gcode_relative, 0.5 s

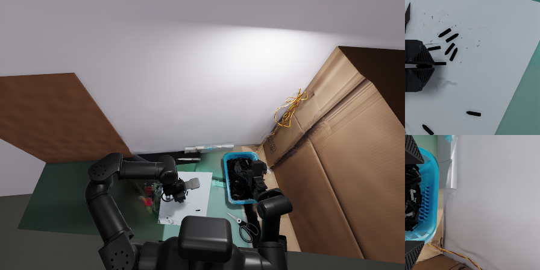R 484 -231 145, 79 13 -60, 17 -99 1, 108. L 272 125 43, 0 0 -100, -95 -33 0, 5. Camera 71 12 1225, 46 2 -89, 7 -100 2

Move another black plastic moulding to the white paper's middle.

T2 G91 G1 X12.0 Y0.9 Z-23.1 A-0.2 B0.1 C4.8 S0.0
